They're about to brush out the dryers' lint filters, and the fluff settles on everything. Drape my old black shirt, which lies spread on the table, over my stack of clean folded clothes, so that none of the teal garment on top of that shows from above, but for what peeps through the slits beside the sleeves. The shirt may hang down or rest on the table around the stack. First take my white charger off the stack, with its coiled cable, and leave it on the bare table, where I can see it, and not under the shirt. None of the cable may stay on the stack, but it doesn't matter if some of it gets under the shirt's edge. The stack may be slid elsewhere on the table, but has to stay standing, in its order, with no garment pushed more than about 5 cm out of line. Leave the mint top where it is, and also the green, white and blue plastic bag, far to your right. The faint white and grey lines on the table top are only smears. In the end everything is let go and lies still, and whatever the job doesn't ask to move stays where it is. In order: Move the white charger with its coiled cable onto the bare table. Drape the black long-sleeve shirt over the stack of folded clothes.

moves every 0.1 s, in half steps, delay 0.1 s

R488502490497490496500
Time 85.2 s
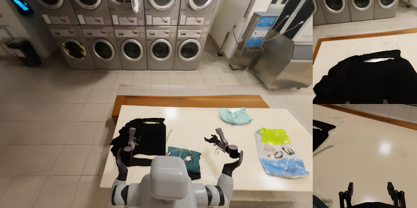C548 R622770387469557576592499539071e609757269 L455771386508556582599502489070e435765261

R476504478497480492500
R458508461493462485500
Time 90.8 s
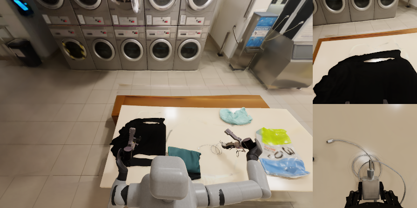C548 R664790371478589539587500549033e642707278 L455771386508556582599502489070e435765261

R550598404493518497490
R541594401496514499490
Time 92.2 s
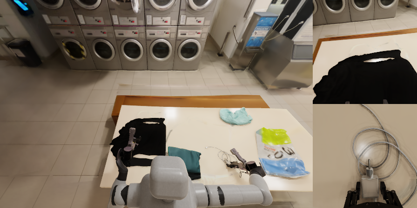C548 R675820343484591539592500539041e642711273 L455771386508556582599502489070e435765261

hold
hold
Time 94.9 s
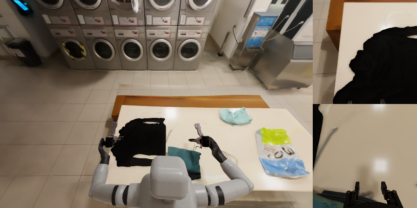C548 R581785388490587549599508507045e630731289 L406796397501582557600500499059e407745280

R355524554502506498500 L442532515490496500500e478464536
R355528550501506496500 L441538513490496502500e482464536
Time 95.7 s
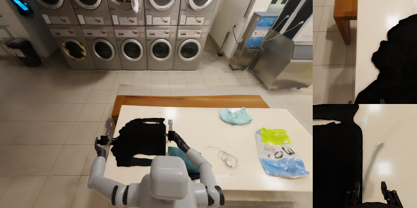C548 R530803407502586550600501495045e584747317 L389813400499586551600500502059e405739291

R468592504 L492530501
R496574501 L494522503
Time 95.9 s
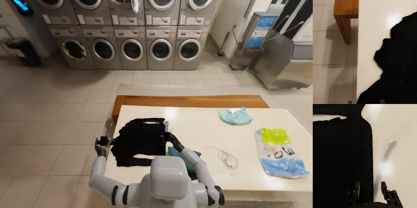C548 R526812409502586551600501495045e579747318 L388816401499586551600500502059e406739292

R497554496 L496516503
R498524498 L498508502
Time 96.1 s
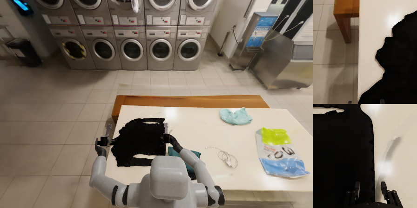C548 R525817408502587550600501495045e577747317 L387818401499586551600500502059e407739293

R500508498
hold
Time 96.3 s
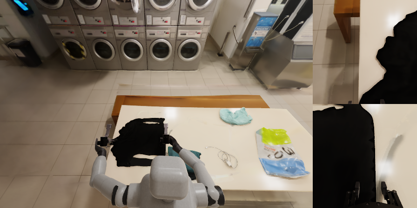C548 R525818408502587550600500495045e577748317 L387818401499586551600500502059e407739294

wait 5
L500504500499500506491
L500510500498500513491
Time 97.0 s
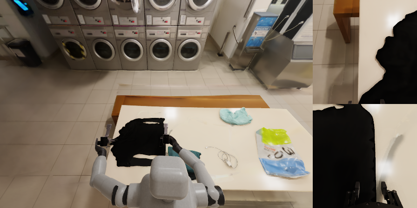C548 R525818408502587550600500495045e577748317 L387818401497586551600502502057e407740294

L504516499497500509494
L506518497
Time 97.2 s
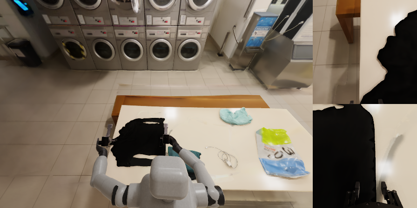C548 R525818408502587550600500495045e577747317 L387820401494586550600505502051e408740294

L500512498
L498514498
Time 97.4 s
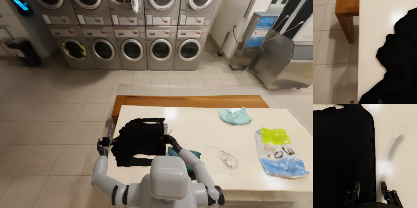C548 R525818408502587550600500495045e577747317 L387821401494586550600505502051e408741294

L500500500
L500500500
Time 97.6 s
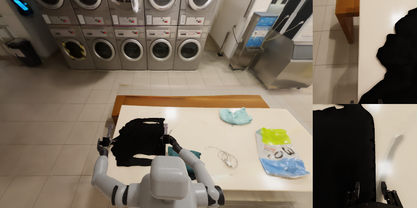C548 R525818408502587550600500495045e577747317 L387821402494586550600506502051e409741295

hold
hold
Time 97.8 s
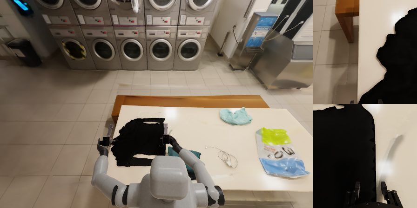C548 R525818408502587550600500495045e577747317 L387821402494586550600505502051e409741295

L500502498502500500460
L500502498502500500460
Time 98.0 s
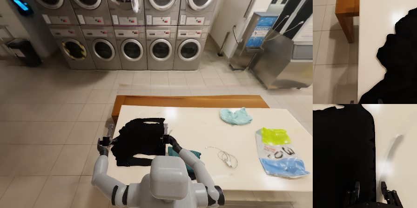C548 R525818408502587550600500495045e577747317 L388821402494586551600505502041e409741295

L497504496500500500460
L499504496498500500477
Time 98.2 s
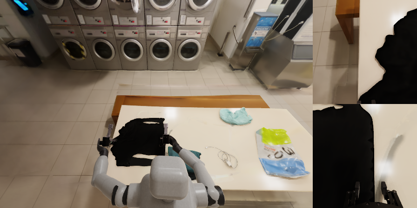C548 R525818408502587550600500495045e577747317 L387821402494586551600505502012e409741295

L500500500500500500488
L500500500500500500488
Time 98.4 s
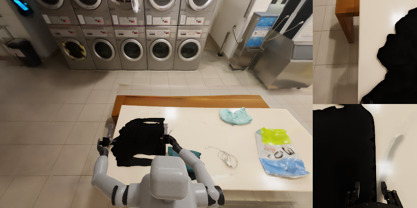C548 R525818408502587550600500495045e577747317 L387821402494586550600505502012e409741295

L500500500500500500488
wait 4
R504504499
R508508499
R510510498
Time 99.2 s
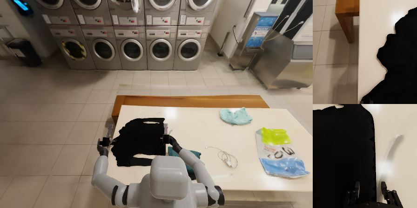C548 R526818408502586550600500495045e577748317 L387821402494586550600505502012e409741295

R508514499
R504516497
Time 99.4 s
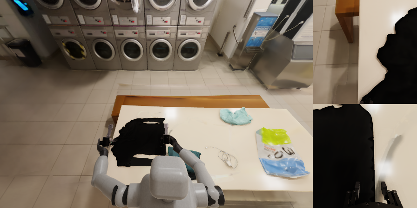C548 R527819408502586550600500495045e577748317 L387821402494586550600505502012e409741295

R502516498
R497516496
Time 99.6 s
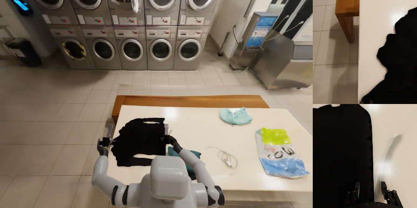C548 R527821408503586550600500495045e577748317 L387821402494586550600505502012e409741295

R497516496
R500500500
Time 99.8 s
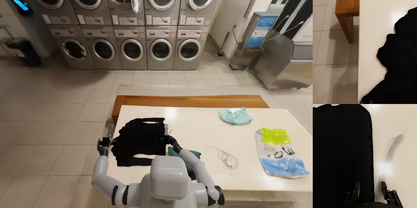C548 R527821409503586551600500495045e576748317 L387821402494586550600505502012e409741295

R500500500500500500500
hold
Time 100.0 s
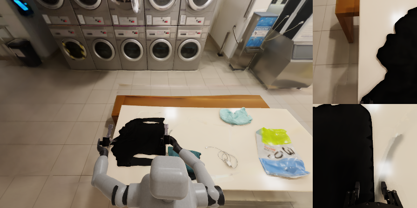C548 R527821409503586550600500495045e576748317 L387821402494586550600506502012e409741295

hold
R499504496500500500460
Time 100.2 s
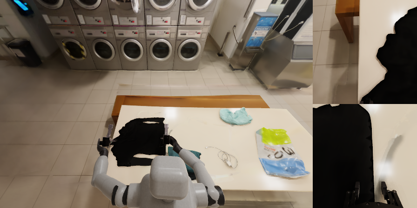C548 R527821409503586551600500494045e576748317 L387821401494586550600506502012e409741295

R499504496500500500460
R504504497498500500466
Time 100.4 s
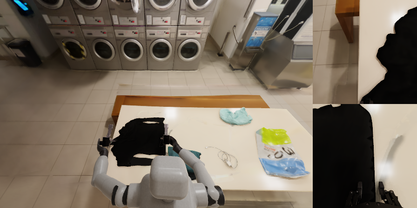C548 R526821409502586551600500495015e576748317 L387821402494586550600505502012e409741295

R502502500498500500485
R500500500500500500492
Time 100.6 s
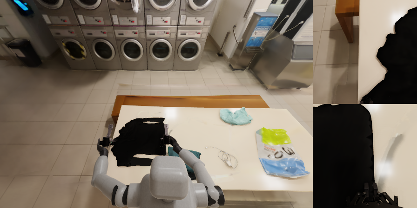C548 R527822409502586550600500495009e576748317 L387821401494586550600505502012e409741295

R500500500500500500492
R500498500500500500492
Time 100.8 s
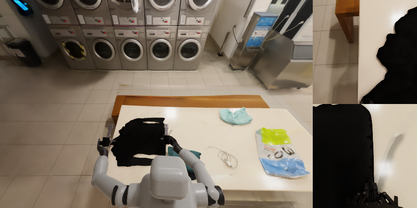C548 R527821409503586550600500495009e577748317 L387821401494586550600505502012e409741295

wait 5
R500488500501500504492 L500488500500500498490
R500478500501500508492 L500478500501500494490
R494454501501500518492 L505456503502500489490
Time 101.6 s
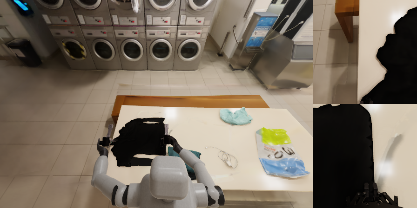C548 R527819409501586551600502495009e579748317 L388820401496586550600503502012e408740294

R488434500500500524492 L507440503501500486490
R478410500504500532492 L519420505503500481490
